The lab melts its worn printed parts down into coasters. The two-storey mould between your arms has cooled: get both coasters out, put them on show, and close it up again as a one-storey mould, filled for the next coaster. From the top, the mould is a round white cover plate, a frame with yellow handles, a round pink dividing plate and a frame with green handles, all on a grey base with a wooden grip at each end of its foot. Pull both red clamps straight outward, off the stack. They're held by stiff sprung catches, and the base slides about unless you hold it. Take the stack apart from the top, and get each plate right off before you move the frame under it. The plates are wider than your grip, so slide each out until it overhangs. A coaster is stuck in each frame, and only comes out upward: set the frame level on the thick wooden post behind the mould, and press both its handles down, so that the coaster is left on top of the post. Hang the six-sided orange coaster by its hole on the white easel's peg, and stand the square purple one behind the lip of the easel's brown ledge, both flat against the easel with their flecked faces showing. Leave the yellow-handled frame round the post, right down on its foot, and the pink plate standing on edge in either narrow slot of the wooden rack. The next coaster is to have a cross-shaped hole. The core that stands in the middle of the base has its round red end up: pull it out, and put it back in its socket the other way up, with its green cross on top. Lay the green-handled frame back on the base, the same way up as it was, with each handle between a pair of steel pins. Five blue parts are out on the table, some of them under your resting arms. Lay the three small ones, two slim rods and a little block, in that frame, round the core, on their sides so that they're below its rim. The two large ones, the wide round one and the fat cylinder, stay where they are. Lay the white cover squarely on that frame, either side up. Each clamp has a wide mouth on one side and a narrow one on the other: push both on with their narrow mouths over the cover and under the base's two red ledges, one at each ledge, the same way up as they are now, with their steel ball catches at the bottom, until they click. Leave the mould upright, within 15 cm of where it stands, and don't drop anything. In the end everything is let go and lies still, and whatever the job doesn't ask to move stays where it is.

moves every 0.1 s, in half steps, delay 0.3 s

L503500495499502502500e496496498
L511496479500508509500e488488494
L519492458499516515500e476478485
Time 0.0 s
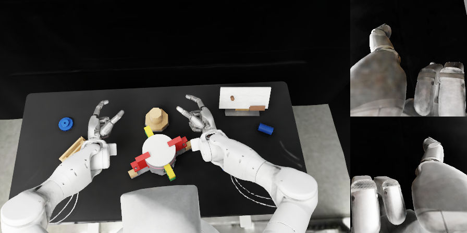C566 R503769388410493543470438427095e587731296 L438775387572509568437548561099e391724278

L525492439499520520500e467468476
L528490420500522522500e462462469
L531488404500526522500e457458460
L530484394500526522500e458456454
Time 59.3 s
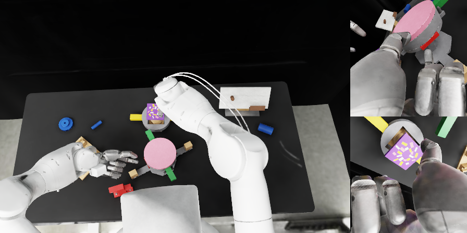C566 R487767390510599489498490401086e537686312 L459782338600503497496599484036e388697282

R495504497501500498500e499506502
R479518496505498491500e491526504
R468530497508498484500e481550506
R465536498510502480500e477564506
R471534499512506481500e479568502
R484528501510506485500e484556501
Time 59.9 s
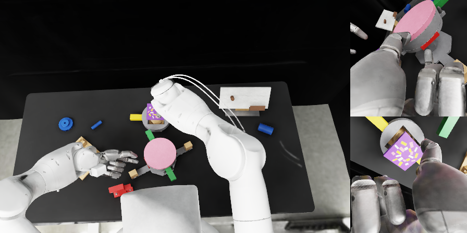C566 R483770389517598493498493400086e536691313 L458782338600503497497599484036e388697282

R493518501506506492500e489536499
R498508499e498512499
hold
hold
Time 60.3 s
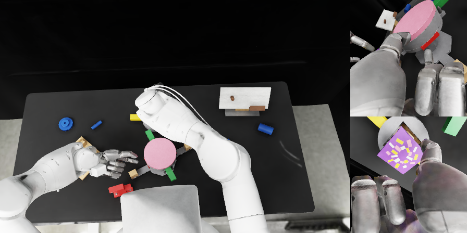C566 R479775390527596499494501400086e532701313 L458782338600503497497599484036e388697282

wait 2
R500512500
R500524500
R498528499
R498524499
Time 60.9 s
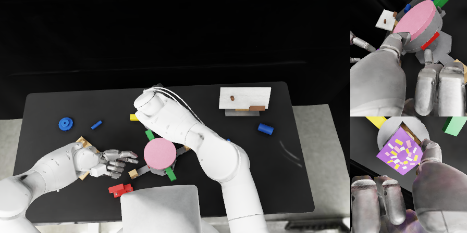C566 R479776390528596500493502400086e532703313 L458782338600503497497599484036e388697282

R498524499
R498520499
R498514499
R500506500500498500467
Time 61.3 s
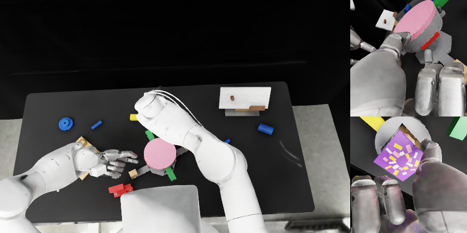C566 R479782390528596500493502400086e530706313 L458782338600503497497599484036e388697282

R500502500500498500467
R500500500500500500489
R500500500500500500490
R500500500500500500490
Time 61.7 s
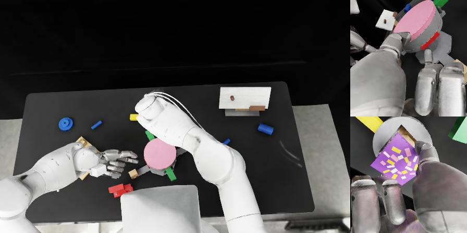C566 R479784390528596500494502400069e530707313 L458782338600503497497599484036e388697282

hold
R500464500
R500430500
R500450504
R502488501
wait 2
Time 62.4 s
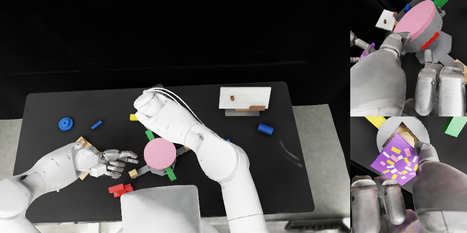C566 R479776390528596500494502400069e532703313 L458782338600503497497599484036e388697282

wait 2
R498500499e500498500
R499500497497500505490e504496502
R498502495495500509490e508490502
R499504493494502512490e511486501
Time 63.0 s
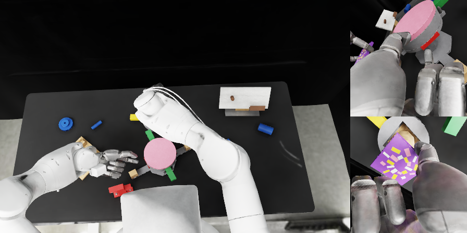C566 R479775390528596500494502400069e532702313 L458782338600503497497599484036e388697282

R498504490492502516490e514482503
R504502488491504518490e519478503
R506500488489506521490e521474502
R508500488487508525490e524470501
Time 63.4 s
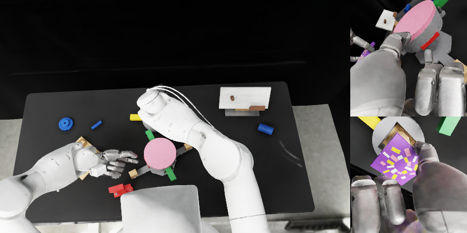C566 R478776388519598495493496400069e535699314 L458782338600503497497599484036e388697282

R514496489488512528490e527468500
R522494493488516528490e530466498
R528490498490520529490e530466498
R534486504491524531490e534462495
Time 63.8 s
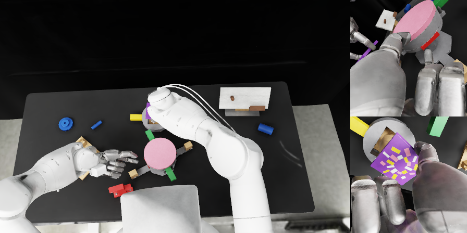C566 R479776385502599486489486402069e539694314 L458782338600503497497599484036e388697282

R544480511493528532490e535460493
R553476516495532531490e536460491
R563474521498536530490e538462488
R571470527502540530490e536462487
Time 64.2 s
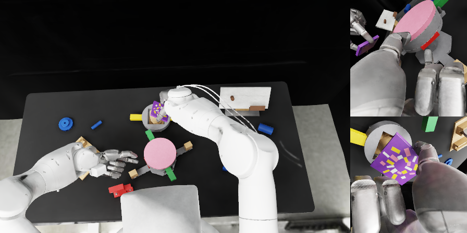C566 R486774385477595480477474406069e546686313 L458782338600503497497599484036e388697282

R582468533503544529490e535464484
R592468536506546528490e535466484
R600468533508546524490e533468483
R606468530508544520490e531470482
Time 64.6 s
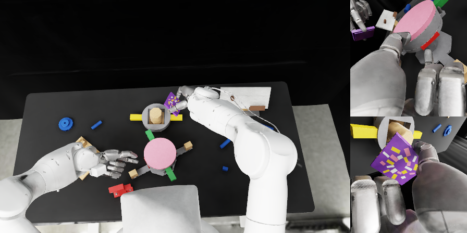C566 R502768391448585492455465418069e554677310 L458782338600503497497599484036e388697282

R610470527509544518490e530474481
R606474521511544514490e527476482
R605476515510542512490e525478481
R597480509509536509490e523482485
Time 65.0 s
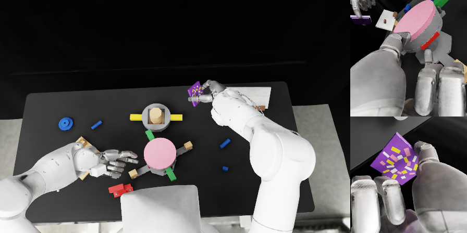C566 R525761397436575517436460434069e561671306 L458782338600503497497599484036e388697282

R583484504508530506490e518486487
R567488501506524505490e514488489
R550490499504518505490e511492492
R530494499504510502490e507496495
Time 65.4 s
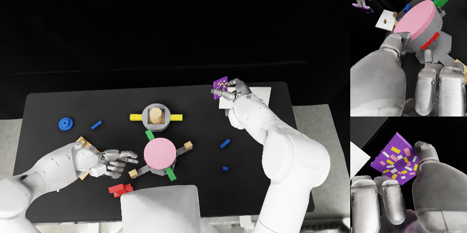C566 R543757399438569538424459450069e565668303 L458782338600503497497599484036e388697282

R511498501e503498499
hold
hold
hold
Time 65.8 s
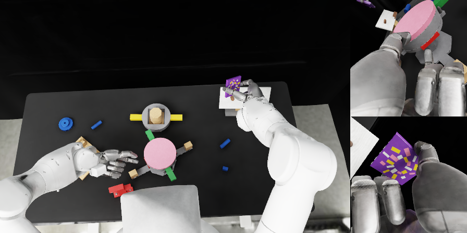C566 R552756399441566546419459457069e567666302 L458782338600503497497599484036e388697282

hold
R505504503500504500490e496502503
R521516511502510496490e490512511
R539532520505520494490e480526521
R555546524509528491490e472538528
R565556522509532487490e466550532
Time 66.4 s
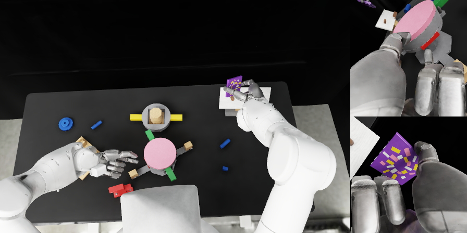C566 R554757400443566548418459459069e566667303 L458782338600503497497599484036e388697282

R570560518509534482490e460560534
R571560511511532479490e459566531
R563560503512530477490e460570526
R554556496512528477490e460570522
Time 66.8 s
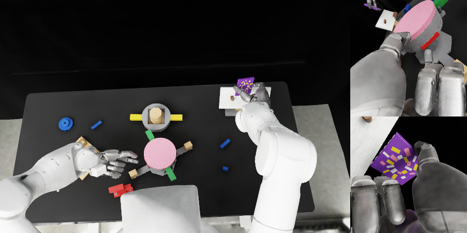C566 R567766405461566564408468477069e561676308 L458782338600503497497599484036e388697282

R540548491509524478490e463566515
R529538488507520481490e469554509
R519530489505514487490e477542506
R508518493502506492490e487526503
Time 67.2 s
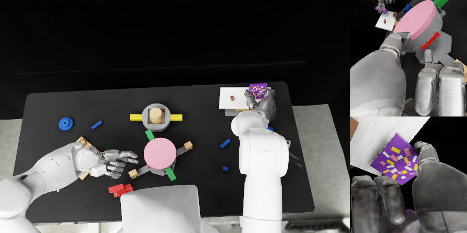C566 R580778405488564576401486497069e552690314 L458782338600503497497599484036e388697282

R501506498e496508500
hold
hold
hold
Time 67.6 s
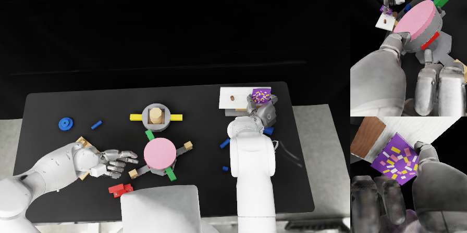C566 R584783403500562578400494505069e548698315 L458782338600503497497599484036e388697282

hold
R500506500
R499510502
R499512502
R499510502
R501510503
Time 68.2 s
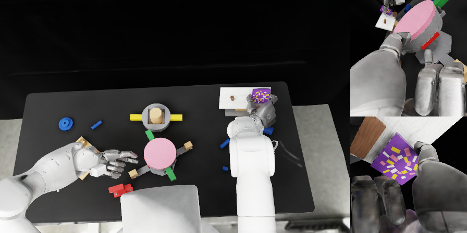C566 R584784404500562578400494505069e548698315 L458782338600503497497599484036e388697282

R501510503e485514499
R499508502e484512501
R496506500
R500506496
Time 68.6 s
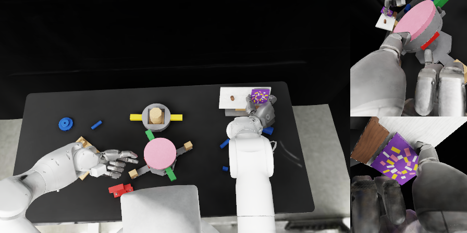C566 R584786404501562578400494505069e548701315 L458782338600503497497599484036e388697282

R500508496
R500508496
R500508496
R501510494
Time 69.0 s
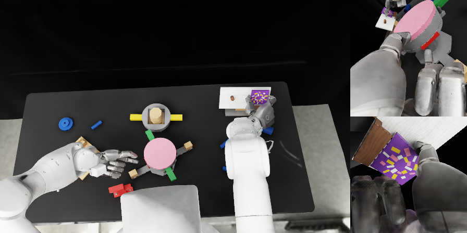C566 R583787404500562578400494505069e546702315 L458782338600503497497599484036e388697282

R501510494
R500508496e489506499
R500504496e489504499
hold
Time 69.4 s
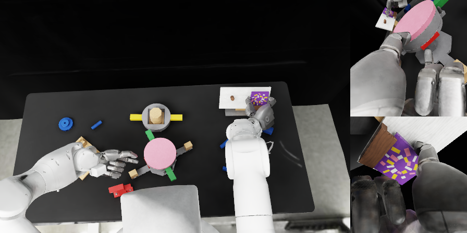C566 R583789403500562578400494505069e546703315 L458782338600503497497599484036e388697282

hold
hold
hold
R499500502500500500523
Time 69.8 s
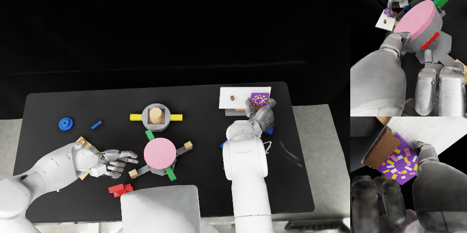C566 R583790402500563578400494505069e545704315 L458782338600503497497599484036e388697282

R499500502500500500523
R500500500500502500514
hold
hold
hold
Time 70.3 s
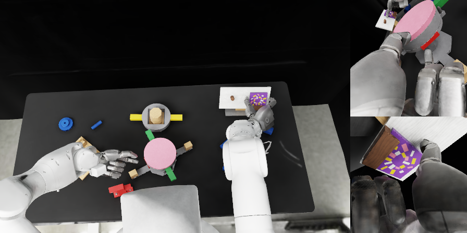C566 R584789402501562578400494505086e545703315 L458782338600503497497599484036e388697282

hold
R499480470
R501460442
R500440455502498501460
R500434469500500500460
R499458488502500501479e484460492
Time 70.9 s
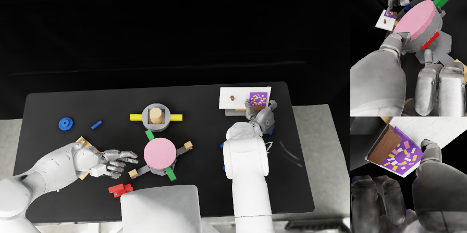C566 R584787398501563578400494506086e545699315 L458782338600503497497599484036e388697282

R498486499e487492498
hold
hold
hold
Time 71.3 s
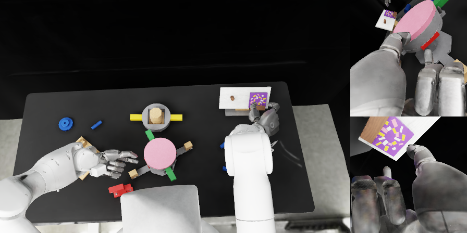C566 R583777392500562578400493506041e544687313 L458782338600503497497599484036e388697282

R497500501498498499500e498500499
R489500499497494496500e498496499
R478500500496490495500e499492497
R466500501493482496500e499488497
R456500498491478495500e500484496
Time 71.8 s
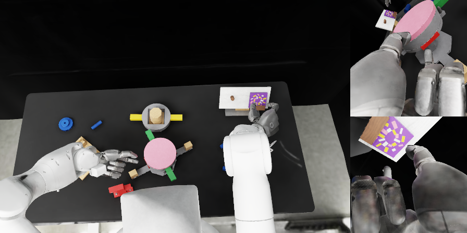C566 R582777392499563578400495504041e543686313 L458782338600503497497599484036e388697282

R445500494490474493500e498480495
R437498491490468493500e498478495
R428498488488464492500e497476492
R419498483488460492500e497474492
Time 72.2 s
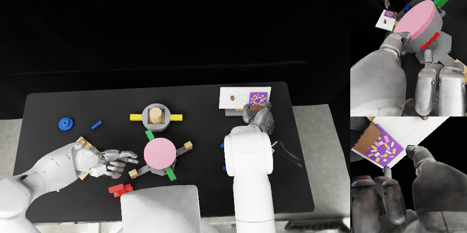C566 R573778391490568573401499487041e543683312 L458782338600503497497599484036e388697282

R413498476488458492500e498472490
R407498471488454492500e498470490
R405496462488452492500e497470487
R404496455490452493500e497470487
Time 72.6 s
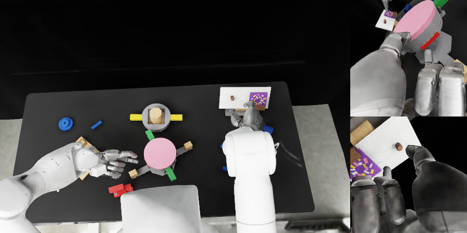C566 R555778387474575561409502458041e543678311 L458782338600503497497599484036e388697282

R405494449491452491500e497472487
R405492440493450492500e498470486
R411490437495450493500e498472486
R417490433495452493500e498474486
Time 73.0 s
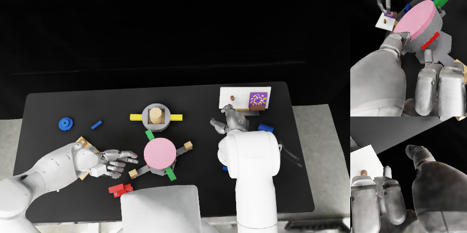C566 R534777378459581542431503428041e542672308 L458782338600503497497599484036e388697282

R424490430494454495500e498474486
R434490431496456495500e498476486
R442490434497460496500e497480487
R450490439499466497500e497482487
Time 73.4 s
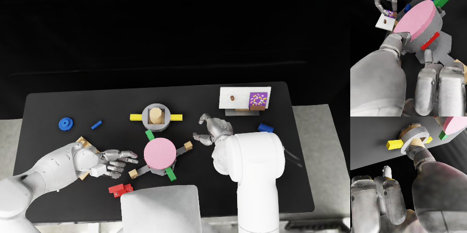C566 R518775365452584524458502409041e542667305 L458782338600503497497599484036e388697282

R460490446499470497500e499484488
R469492455499476497500e500486491
R481494468499484497500e499490493
R489496481501490498500e500494496
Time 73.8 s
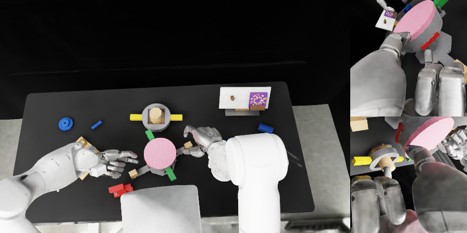C566 R506773351450586508485501401041e542663303 L458782338600503497497599484036e388697282

R496500494e500498500
hold
hold
hold
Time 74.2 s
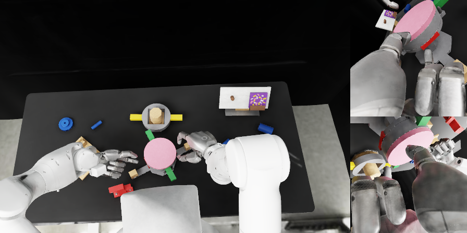C566 R502772345450587502496501400041e542661302 L458782338600503497497599484036e388697282

hold
L500500513501490498500e500500500
L496500538501470498500e497498496
L493500539500468500500e496498495
L494500517499486502500e497498496
hold
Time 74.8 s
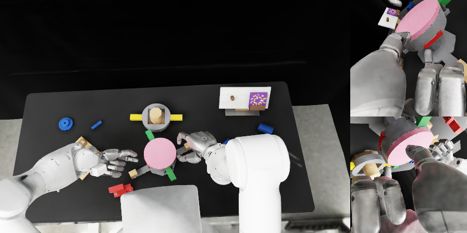C566 R502772345450587502497501400041e542661302 L458782342600502508499599484036e388697282

hold
hold
hold
R500512500498500499475 L506500501
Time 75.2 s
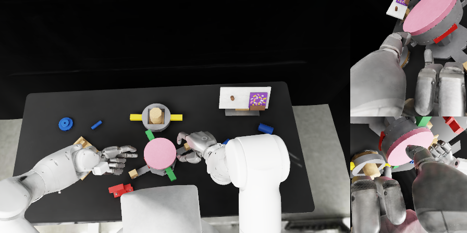C566 R502772345450587502497501400041e541661302 L458782344599503514499599484036e388697282

R500524500498500499475 L511500501
R501520498500500500494e527518514 L509500500
R498518499e535520516 L508502502
R496524503 L513502502
R496520500 L511500501e513490514
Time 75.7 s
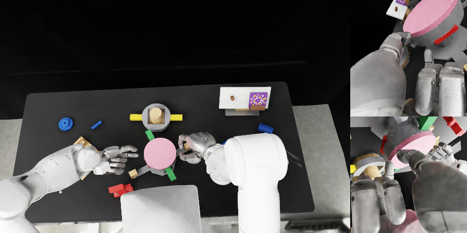C566 R502775345451587502497500400013e542663303 L459782344599503514499599484036e388697282

R487508500 L509500500e513488514
R477502502e518508505 L511500501
R479500501e525508504 L511500501
R481500502 L504500500
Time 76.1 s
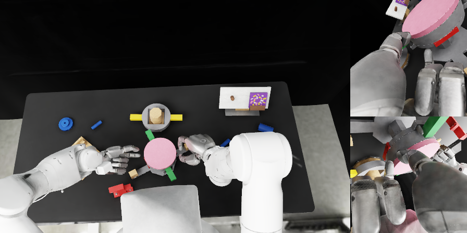C566 R501779345450587502497500400014e545667306 L460782345599503514499599484036e390696284

R473500500
R479502498
R478500500e505506503 Le510492507
R473500500e509508505 Le511490510
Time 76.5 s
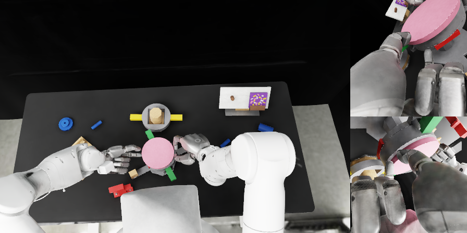C566 R495779345450587502497501400014e547669307 L462782345599503514499599484036e391696285

R479500501
R491500500 L500500500500500500463
L500502500500498500463
L500502500500498500492
